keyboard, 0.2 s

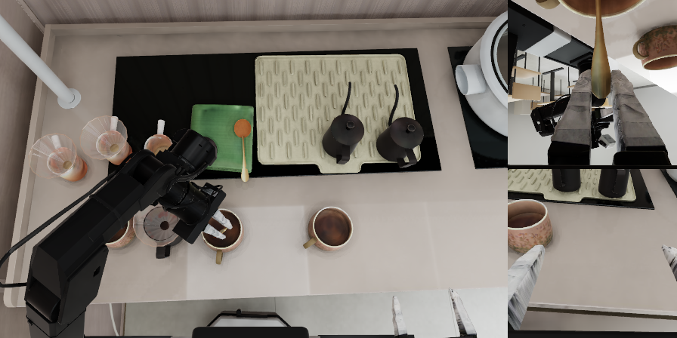R 321 717 -25, -7 17 98, 100 -4 7, 101. L -49 721 103, 51 81 -29, 55 -4 83, 16. Camera 853, 1 95 30, 100 -1 0

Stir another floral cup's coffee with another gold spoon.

L> d5 s10 x16
